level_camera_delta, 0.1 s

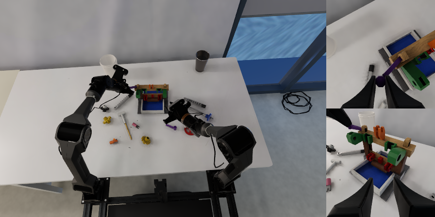R 9 846 487, -57 39 73, 78 -3 63, 31. L -220 815 589, 24 84 49, 86 4 -51, 15. Camera 979, -2 87 49, 100 3 0

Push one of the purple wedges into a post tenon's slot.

R500500500500500500499 L504500501499505499485
